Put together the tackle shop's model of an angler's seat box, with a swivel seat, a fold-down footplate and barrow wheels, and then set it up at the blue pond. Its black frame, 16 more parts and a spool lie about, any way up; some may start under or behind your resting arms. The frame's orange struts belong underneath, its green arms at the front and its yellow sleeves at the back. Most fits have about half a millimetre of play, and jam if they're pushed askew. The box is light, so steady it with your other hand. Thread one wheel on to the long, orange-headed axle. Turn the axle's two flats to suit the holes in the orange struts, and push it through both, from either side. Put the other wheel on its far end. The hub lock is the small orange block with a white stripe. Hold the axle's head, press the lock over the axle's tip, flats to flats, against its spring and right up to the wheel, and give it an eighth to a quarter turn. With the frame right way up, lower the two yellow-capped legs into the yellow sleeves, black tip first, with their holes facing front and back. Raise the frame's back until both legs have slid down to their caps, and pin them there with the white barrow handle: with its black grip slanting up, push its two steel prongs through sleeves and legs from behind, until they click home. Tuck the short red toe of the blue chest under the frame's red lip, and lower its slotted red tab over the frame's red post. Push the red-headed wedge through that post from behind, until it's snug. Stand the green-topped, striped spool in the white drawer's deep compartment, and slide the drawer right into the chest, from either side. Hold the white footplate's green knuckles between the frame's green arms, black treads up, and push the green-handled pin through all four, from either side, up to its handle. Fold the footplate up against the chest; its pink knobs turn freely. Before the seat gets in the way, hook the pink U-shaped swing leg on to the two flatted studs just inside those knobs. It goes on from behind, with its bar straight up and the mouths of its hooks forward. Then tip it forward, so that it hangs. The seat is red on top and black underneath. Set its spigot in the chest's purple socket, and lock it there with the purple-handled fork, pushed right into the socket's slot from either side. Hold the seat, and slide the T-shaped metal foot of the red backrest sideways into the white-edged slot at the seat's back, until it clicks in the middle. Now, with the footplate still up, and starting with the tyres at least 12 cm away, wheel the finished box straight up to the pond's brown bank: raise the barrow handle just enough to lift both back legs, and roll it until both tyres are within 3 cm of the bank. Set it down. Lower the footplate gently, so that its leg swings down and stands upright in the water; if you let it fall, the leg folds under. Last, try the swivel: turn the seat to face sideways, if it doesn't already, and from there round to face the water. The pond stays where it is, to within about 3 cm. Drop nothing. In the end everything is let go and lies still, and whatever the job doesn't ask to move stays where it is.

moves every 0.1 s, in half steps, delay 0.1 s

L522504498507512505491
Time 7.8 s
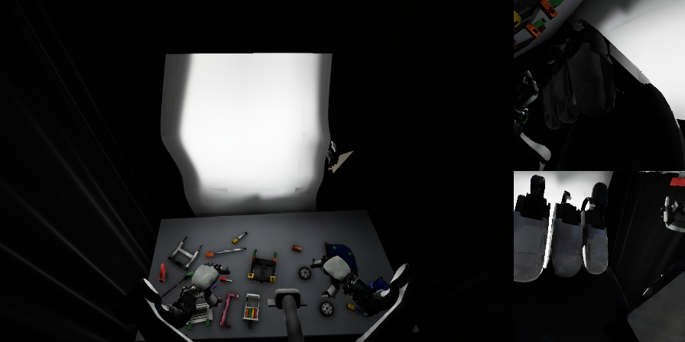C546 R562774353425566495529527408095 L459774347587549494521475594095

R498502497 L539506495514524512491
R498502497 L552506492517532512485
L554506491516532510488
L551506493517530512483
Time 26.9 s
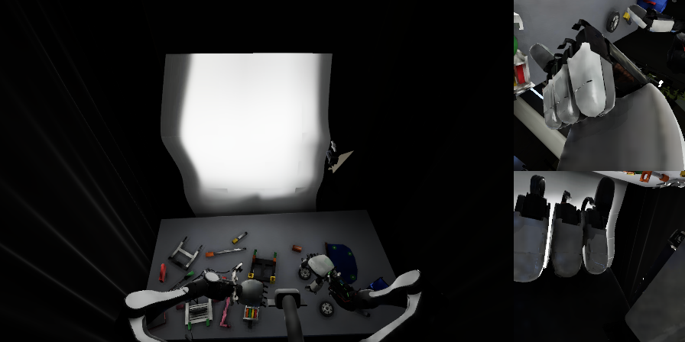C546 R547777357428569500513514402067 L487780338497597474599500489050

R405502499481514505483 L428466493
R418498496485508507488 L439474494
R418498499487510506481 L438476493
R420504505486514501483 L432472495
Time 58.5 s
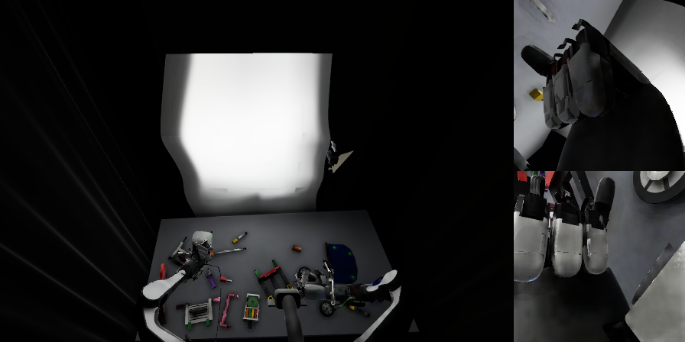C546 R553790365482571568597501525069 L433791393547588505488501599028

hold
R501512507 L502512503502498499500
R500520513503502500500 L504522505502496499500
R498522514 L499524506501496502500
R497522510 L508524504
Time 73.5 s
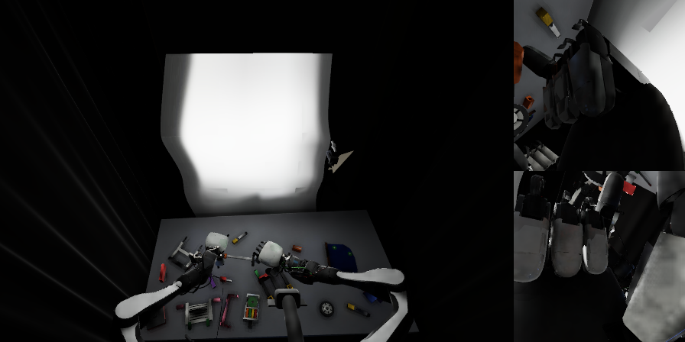C546 R503768365449584483574533442035 L455771380551586501509494599019

R517510505507474489500
R514510504507474489500
R514510504510470490500
R511510501509468488500
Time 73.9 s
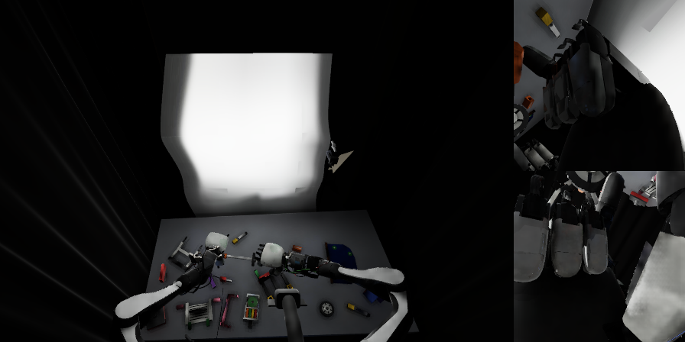C546 R506771364459588477586529458034 L455771380551586501509494599019

R510510500509466488500
R510508500510464490500
R509508498508464491500
R509510498505464491500
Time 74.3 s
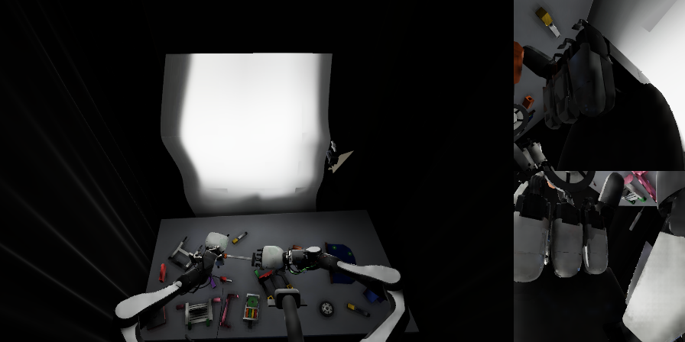C546 R509773363473592473596522481034 L455771380551586501509494599019

R509510498507464489500
R508510497507464489500
R506510495504464489500
R505510493504464489500
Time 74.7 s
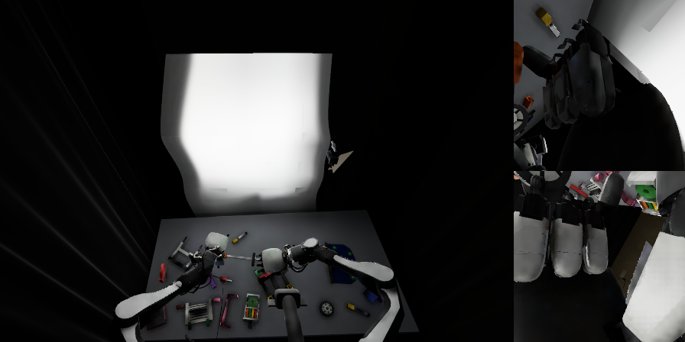C546 R511775361488595472599514506034 L455771380551586501509494599019

R503510495505464491500
R504510492505464491500
R504512492504464489500
R504512492504462489500
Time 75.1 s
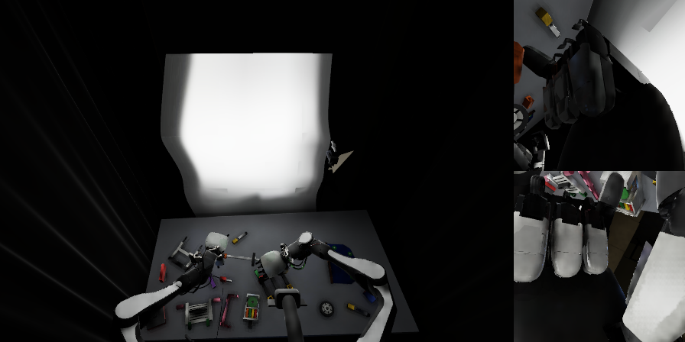C546 R514778360502597474595506531034 L455771380551586501509494599019

R499514493502474493500
R498516494500486497500
R499518496500492497500
R505518496500494497500
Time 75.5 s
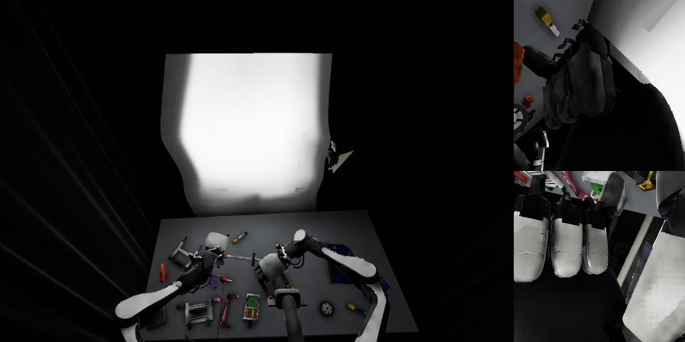C546 R514780359509597477590502544034 L455771380551586501509494599019

R503518495
R503516495500496497500
R505516493500494497500
R502510496
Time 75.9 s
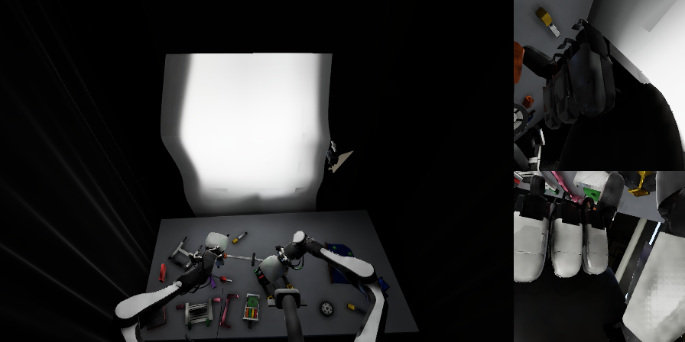C546 R515783358512597478588500548034 L455771380551586501509494599019

R502506499
hold
hold
hold
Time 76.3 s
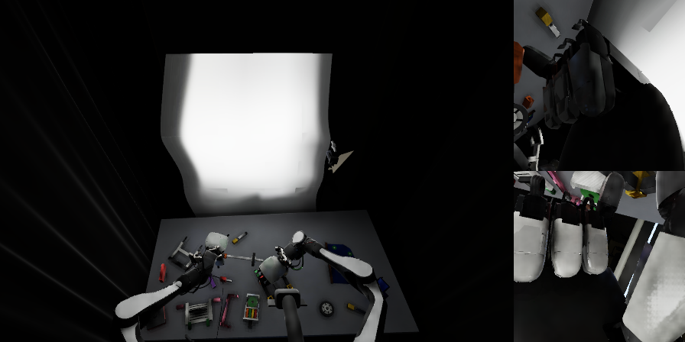C546 R515784358513597478587500549034 L455771380551586501509494599019

hold
R500514497
R502522496
R501524494
R500520497
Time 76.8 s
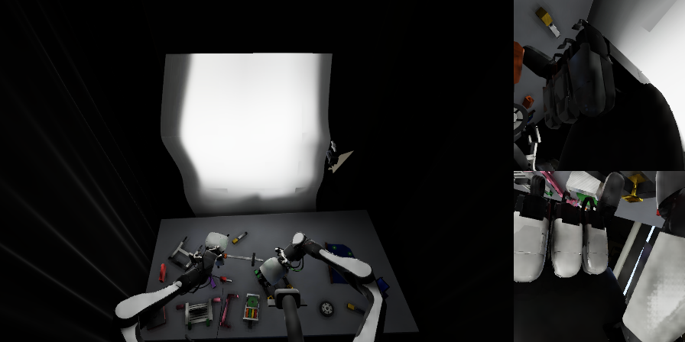C546 R515787357513597478587499550034 L455771380551586501509494599019

R499514498
R500514497
R500516497
R500516497
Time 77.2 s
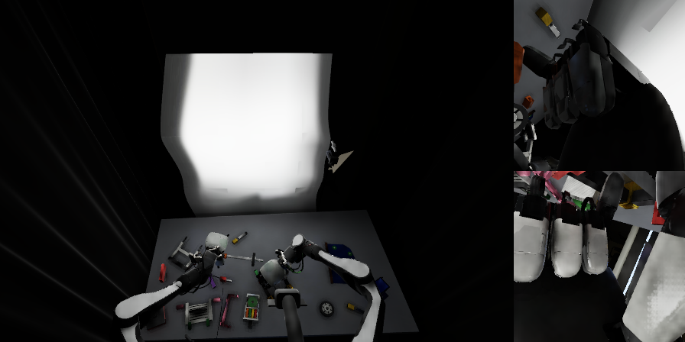C546 R515790357513597478587499550034 L455771380551586501509494599019

R499512498
R499506498
hold
hold
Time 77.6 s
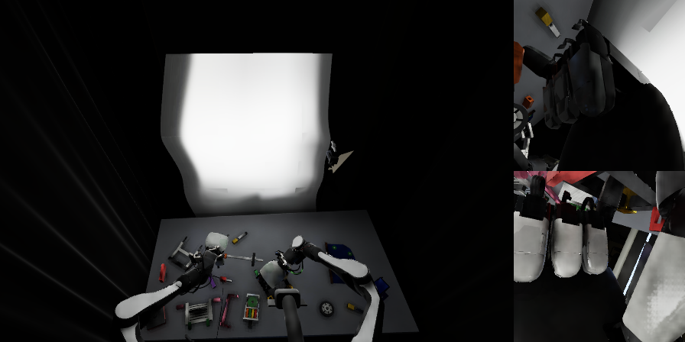C546 R515791356513597478587500550034 L455771380551586501509494599019

hold
R500500503498502501491
R499498506498502501491
R501498504500500500470
R498498501500500500475
R497496500501500502486
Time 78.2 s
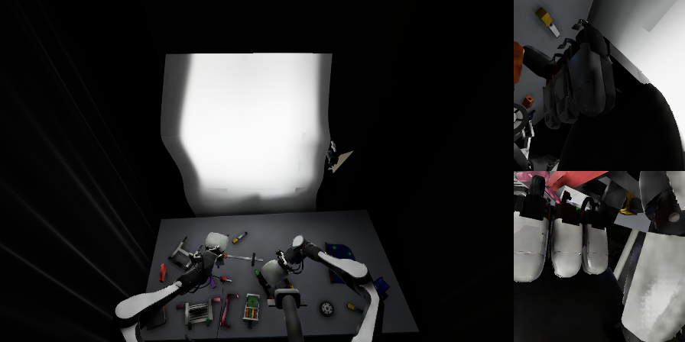C546 R516792357513597477587500548015 L455771380551586501509494599019

R497496500501500502489
R500498500500500500489
R498498501500500500489
R500500500
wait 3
R504470505501502502490
R507442512501504504490
R510436515501506504490
R521450537502514503490
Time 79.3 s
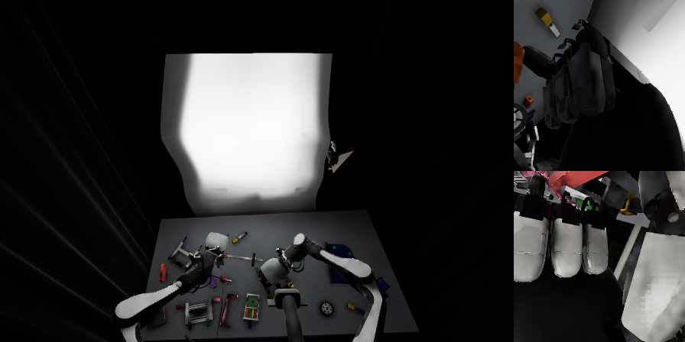C546 R516786359512597478588500547015 L455771380551586501509494599019

R534466552501522502490
R537474557502524499490
R541476565502526499490
R542476566502526499490
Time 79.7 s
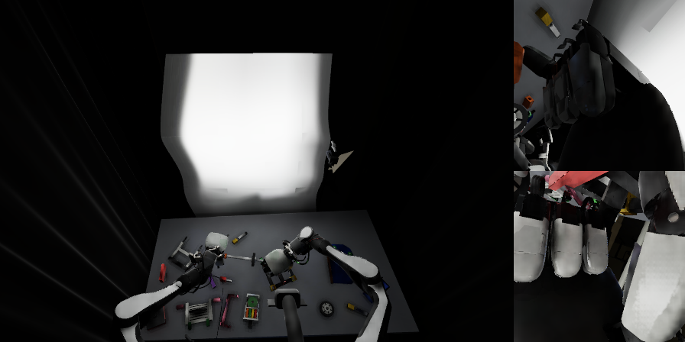C546 R521780366509597477593500537015 L455771380551586501509494599019

R535478557500522500490
R530480550501520502490 L505514493509490498490
R527482547501520502490 L510528490516478498490
R516486530500514500490 L510536484520476502490
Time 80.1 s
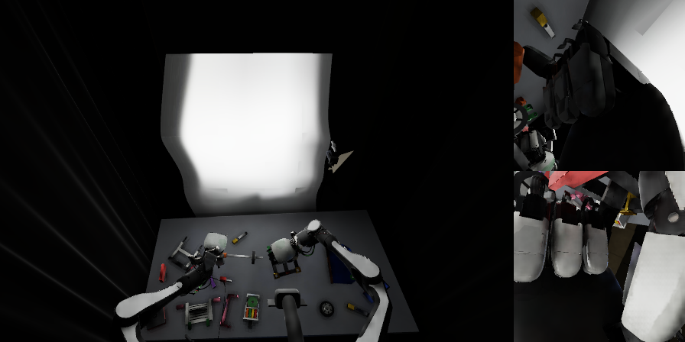C546 R528777376506597476597499523015 L454771380553584508501489599019

R510492515500506500490 L524538481520478497490
R501496504 L529536485520478497490
L526530487520478497490
R496496501 L524520491513486497490
